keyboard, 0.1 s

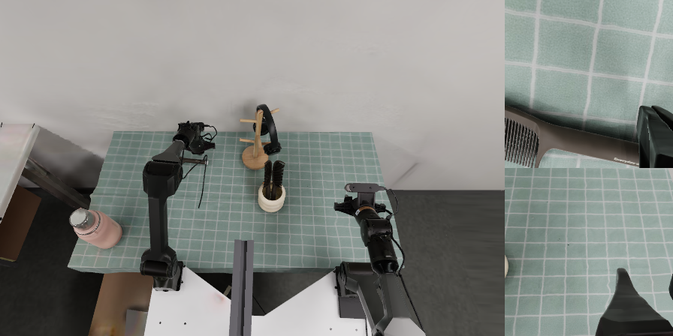R 329 856 342, 7 73 68, 100 -6 -5, 33. L -214 1065 637, 2 98 19, 100 -3 2, 0. Camera 1099, 1 88 47, 100 -1 0

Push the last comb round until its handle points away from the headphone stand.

L> d1 f4 s11 k1 e3 j1
